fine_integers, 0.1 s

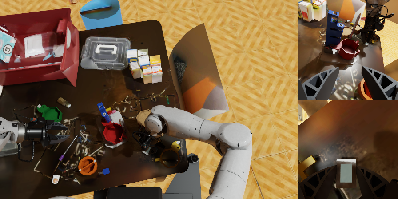R 293 -14 23, -33 19 -92, 50 87 0, 33. L 322 332 203, 16 -78 -61, -86 -41 29, 50. Camera 69 -40 1194, 38 2 -92, 1 -100 -1
29251,-1449,2328,-7114,-26661,-1382,3301,32172,33237,20285,20582,-11044,7439,4972

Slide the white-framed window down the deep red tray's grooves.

29332,-1399,3445,-7149,-26660,-1419,0,32171,33246,20278,20587,-11043,7440,4954
